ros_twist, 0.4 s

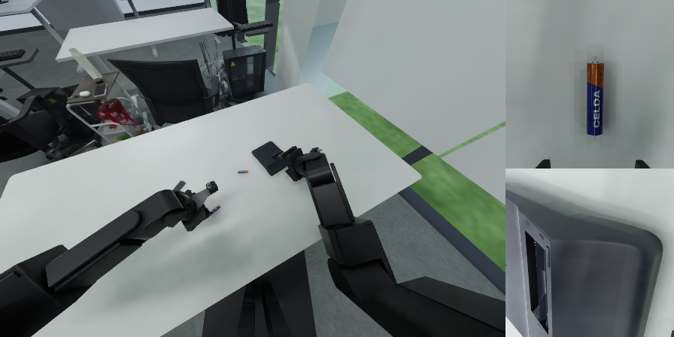R 536 -99 38, 51 44 -74, -57 -47 -67, 74. L 331 196 56, 18 -19 -97, -75 -66 -1, 38. Base. Camera 218 23 545, 50 2 -87, 1 -100 -1

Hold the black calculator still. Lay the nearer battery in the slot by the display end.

right_twist: {linear: {x: 0.000, y: 0.005, z: 0.041}, angular: {x: 0.15, y: -0.37, z: -0.07}}
right_gripper: {position: 0.016}
left_twist: {linear: {x: 0.003, y: -0.016, z: -0.050}, angular: {x: 0.00, y: 0.04, z: 0.00}}
left_gripper: {position: 0.037}
cmd_vel: {linear: {x: 0.000, y: 0.000}, angular: {z: 0.000}}
